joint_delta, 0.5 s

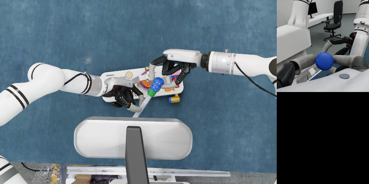R joints 43 -93 84 -63 127 64 170, 350 -15 313, -75 66 -9, 66 73 -19, 28, tips -1 94 124, -16 120 151, -14 79 81, -30 80 71, -46 83 61. L joints -56 -67 -42 -85 -138 47 -213, 281 34 253, -59 -80 2, 44 -35 -82, 13, tips -2 94 118, 21 109 144, 18 80 82, 34 81 71, 54 79 71. Camera 199 41 1120, 15 0 -99, 1 -100 0

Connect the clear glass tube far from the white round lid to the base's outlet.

R565471519656538595407472t500500500i500500500l500500500 L500500500500499500500487t500500500
